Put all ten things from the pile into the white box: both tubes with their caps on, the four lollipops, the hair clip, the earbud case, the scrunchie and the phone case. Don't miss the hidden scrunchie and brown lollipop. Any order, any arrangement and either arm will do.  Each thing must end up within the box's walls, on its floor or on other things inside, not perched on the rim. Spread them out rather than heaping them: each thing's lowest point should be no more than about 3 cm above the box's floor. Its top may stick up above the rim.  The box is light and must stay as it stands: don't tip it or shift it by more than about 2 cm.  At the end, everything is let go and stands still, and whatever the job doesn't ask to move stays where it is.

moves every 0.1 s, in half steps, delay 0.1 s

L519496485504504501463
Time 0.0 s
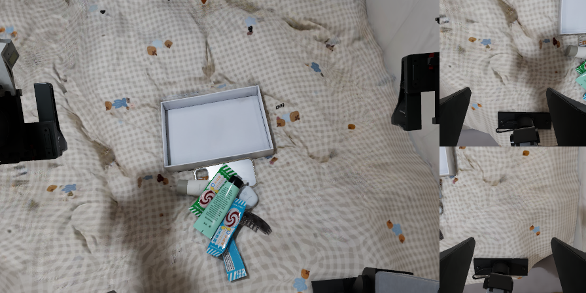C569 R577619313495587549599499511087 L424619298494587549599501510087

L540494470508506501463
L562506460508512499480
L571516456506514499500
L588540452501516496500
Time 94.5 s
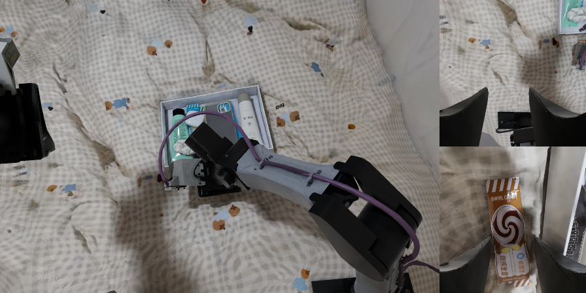C569 R497702309472595513485483597048 L425619299495587549600501510047

R498500500500500502460
R496498499500498502468
R496496499500498502467
R496496499500500502467
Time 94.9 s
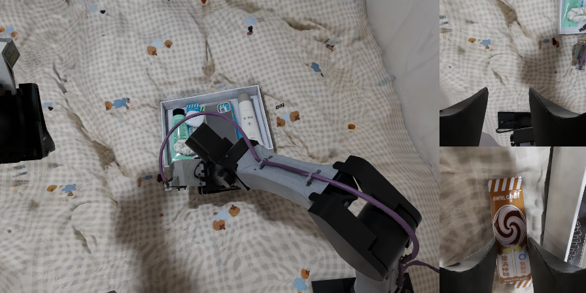C569 R498702309473595513485483597034 L425619299495587549600501510047

R496496501
R496496501
R483452505505500509490
R470406509512500514490
R470374509511500516490
R465348512513500519490
R465354537512524522490
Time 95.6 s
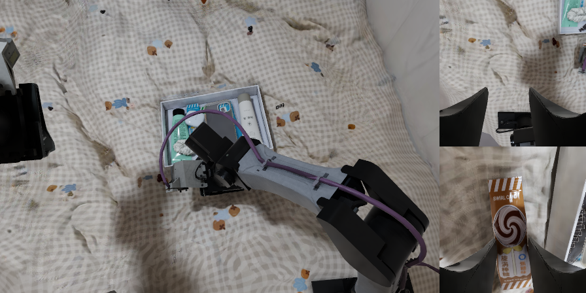C569 R500697307476596511485485598034 L425619299495587549600501510047

R475374552508548522490
R483412564501568516490
R487436573498580514490
R485456583495588515490
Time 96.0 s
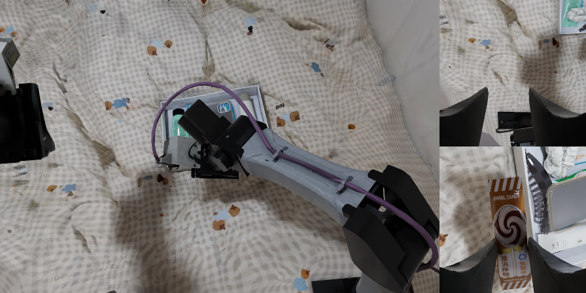C569 R497683313475595517506484599034 L425619299495587549600501510047

R488466581493590515490
R485466585497590518490
R483464586499590518490
R483470586499590518490
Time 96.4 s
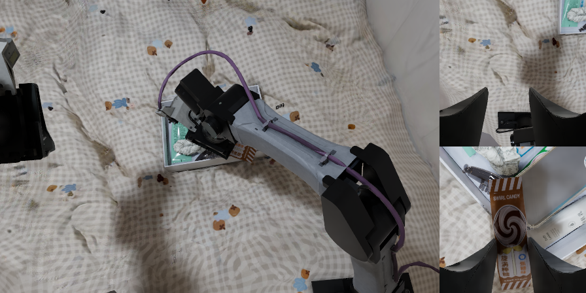C569 R497682325483596522547489588034 L425619299495587549600501510047

R485476587499592518490
R485486585501592518490
R485492583501592518490
R487504577501592516490
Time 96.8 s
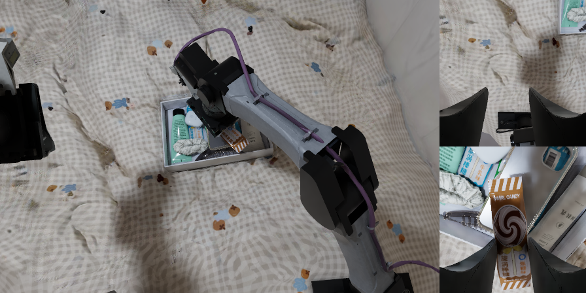C569 R496684336490597524580493559034 L425619299495587549600501510047

R486514571501592516490
R491536551502570513490
R496554536503548509490
R496544524505526507490
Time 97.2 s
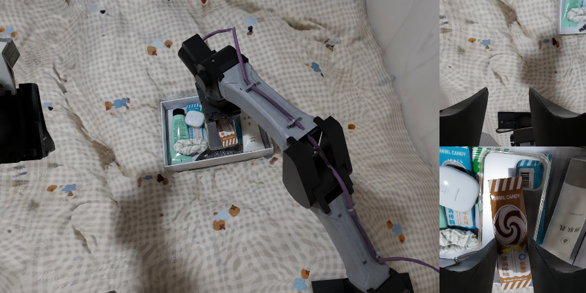C569 R496692345498597524597496524034 L425619299495587549600501510047

R500536512503514505490
R503528507502510502490
R503526507502508502490
R498524502500504502490
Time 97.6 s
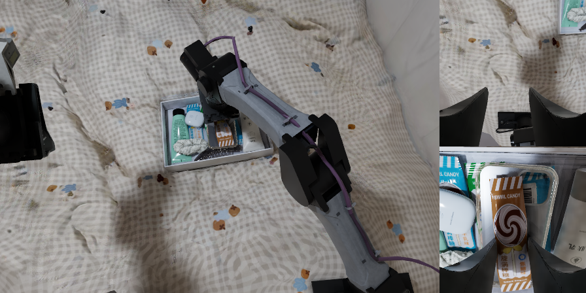C569 R495697346497597526598498518034 L425619299495587549600501510047

R495522495498502502490
R495522495
R495522495
R496522497
R498522498
R498522498
R496522497
R496522497
R496522497
R498516498496504501514
R498508498496504501511
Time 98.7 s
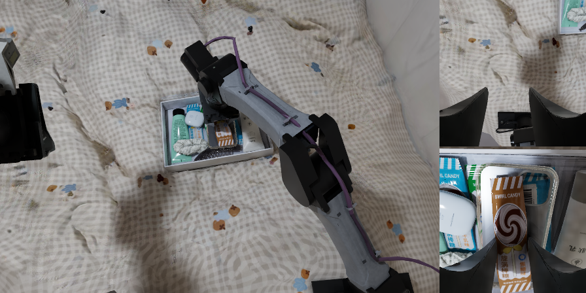C569 R495697346497596527598498518034 L425619299495587549600501510047

R493476503499504504509
R492446509501502504500
R501382516511502508500
R505322529524502514500
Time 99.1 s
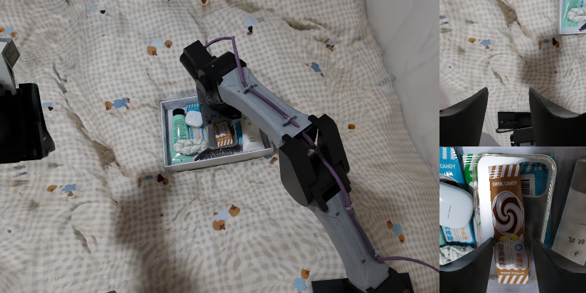C569 R496695344499597523598497517044 L425619299495587549600501510047

R546314514526502515500
R585312503530502513500
R618338486528500513500
R628380478525498510500
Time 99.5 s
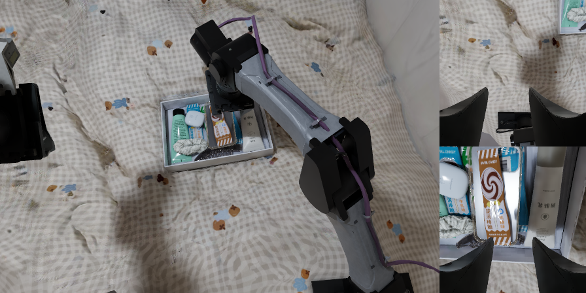C569 R504677343496596529599499515044 L425619299495587549600501510047

R615426471517494507500
R595450470511492504500
R563456479511490506500
R543454485511490508500
